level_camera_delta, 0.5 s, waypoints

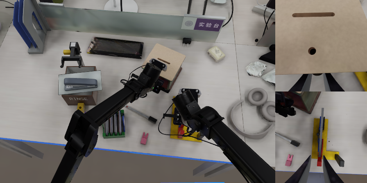R 171 822 302, 1 91 41, 99 3 -10, 27. L 70 897 497, 32 75 57, 87 0 -50, 24. Camera 953, -1 90 44, 100 1 0

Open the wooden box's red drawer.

R506496513507504495499 L470500445499501500476
